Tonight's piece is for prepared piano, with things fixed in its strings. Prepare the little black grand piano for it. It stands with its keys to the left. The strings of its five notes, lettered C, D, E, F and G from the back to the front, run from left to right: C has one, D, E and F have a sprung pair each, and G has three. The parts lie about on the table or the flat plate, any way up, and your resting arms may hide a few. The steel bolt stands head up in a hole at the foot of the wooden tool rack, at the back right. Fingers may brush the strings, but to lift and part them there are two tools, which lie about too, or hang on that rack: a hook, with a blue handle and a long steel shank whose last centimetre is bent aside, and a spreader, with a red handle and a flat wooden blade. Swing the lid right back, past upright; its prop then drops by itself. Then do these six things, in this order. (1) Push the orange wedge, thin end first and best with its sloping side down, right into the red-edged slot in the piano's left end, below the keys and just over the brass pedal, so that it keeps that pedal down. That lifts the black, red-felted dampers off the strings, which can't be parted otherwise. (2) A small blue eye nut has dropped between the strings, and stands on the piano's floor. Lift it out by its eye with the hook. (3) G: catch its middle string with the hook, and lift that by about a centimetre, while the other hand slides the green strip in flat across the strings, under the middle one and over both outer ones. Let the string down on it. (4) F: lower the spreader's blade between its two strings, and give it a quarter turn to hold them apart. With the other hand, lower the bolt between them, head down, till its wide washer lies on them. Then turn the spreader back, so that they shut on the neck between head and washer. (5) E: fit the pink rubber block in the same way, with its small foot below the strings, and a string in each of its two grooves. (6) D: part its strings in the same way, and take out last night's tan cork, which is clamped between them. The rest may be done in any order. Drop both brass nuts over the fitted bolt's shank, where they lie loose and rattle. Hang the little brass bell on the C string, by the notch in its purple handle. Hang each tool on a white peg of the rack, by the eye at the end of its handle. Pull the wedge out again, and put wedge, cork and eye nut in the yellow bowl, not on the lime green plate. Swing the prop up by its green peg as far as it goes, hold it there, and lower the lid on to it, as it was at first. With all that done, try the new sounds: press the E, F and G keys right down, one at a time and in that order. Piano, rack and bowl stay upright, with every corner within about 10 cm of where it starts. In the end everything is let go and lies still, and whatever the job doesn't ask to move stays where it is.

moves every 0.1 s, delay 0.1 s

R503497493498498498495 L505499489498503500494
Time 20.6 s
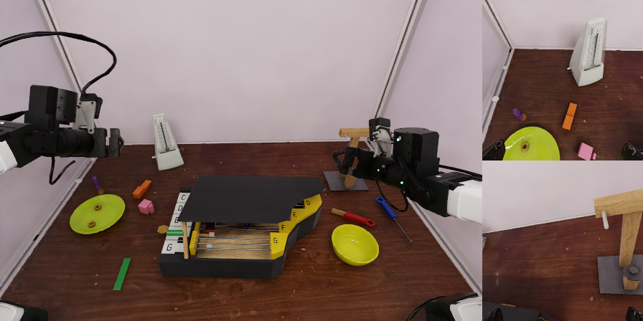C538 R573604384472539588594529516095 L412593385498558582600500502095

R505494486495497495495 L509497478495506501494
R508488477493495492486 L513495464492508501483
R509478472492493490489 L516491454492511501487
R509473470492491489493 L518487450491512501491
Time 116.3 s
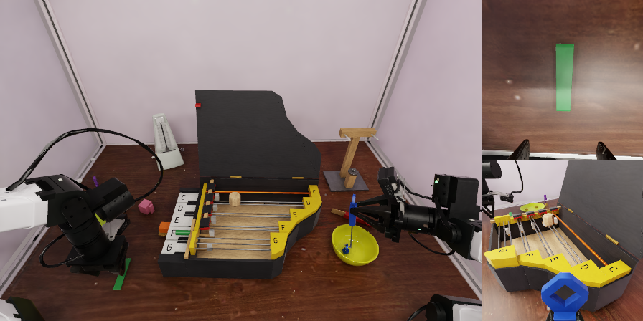C538 R566614349411521541542502591014 L426640323501600501600499503054

R502506506503503498490
R503506506503503498490
R503506507503503498490
R503504507502503498490
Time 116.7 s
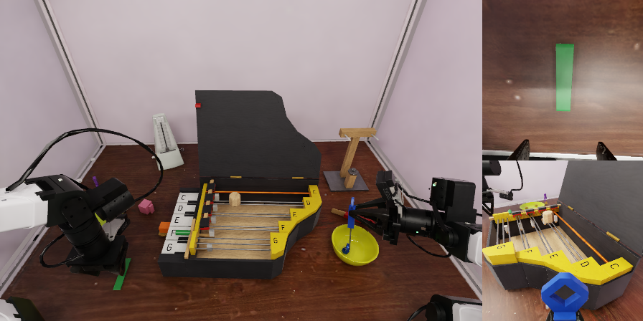C538 R566617349411521541542501591014 L426640323501600501600499503054

R503502507502503498490
R503499506502503498490
R503499506502503498490
R503499506502503498490
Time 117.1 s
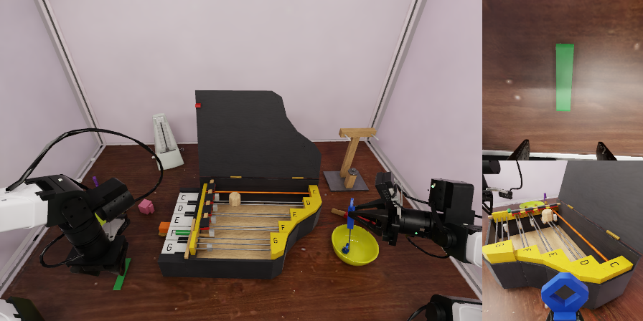C538 R566617349411520541542501591014 L426640323501600501600499503054

R503499506502503498490
R503500506502503498490
R503499506502503498490
R503499506502503498490
R503500506502503499490
R503500506502503499490
R503500505502503498490
R503499505501503499490
R503499505501503499490
R503499505501503498490
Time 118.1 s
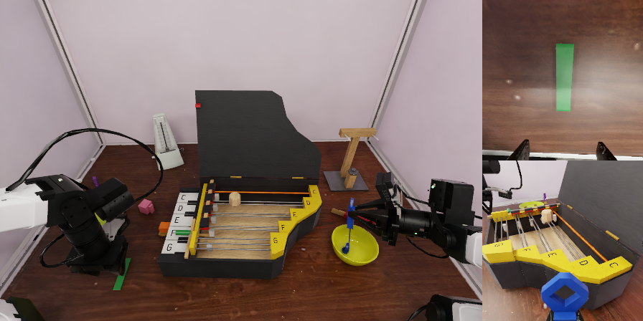C538 R566617349411520541542500591014 L426640323501600501600499503054

R503499505501503498490
R503499505501503498490
R503499505501503498490
R503499505501503498490
R503499505501503499490
R503499504501503499490
R502499504
R502499503
R501499503
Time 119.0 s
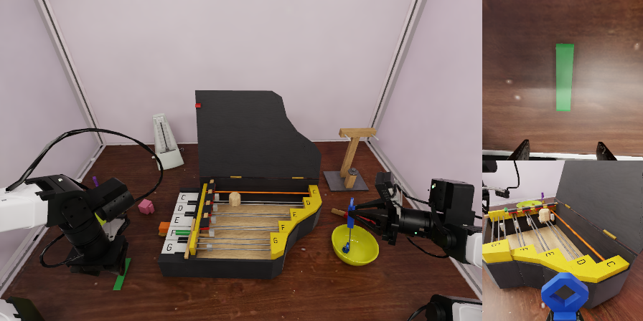C538 R566617350412521543544500590014 L426640323501600501600499503054

R501498502
R501499502
R501498501
R501498501
R501498501
R501498501
R501498501
R501498501
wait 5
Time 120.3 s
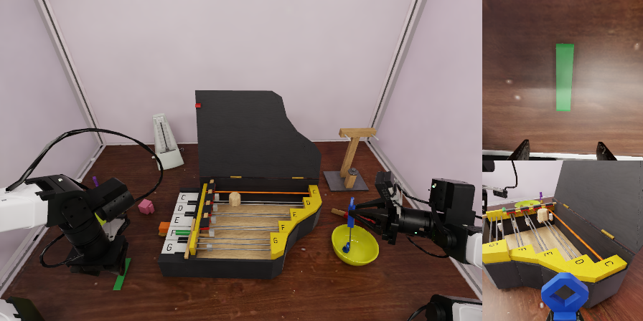C538 R567617350412521544545500590014 L426640323501600501600499503054

hold
hold
hold
hold
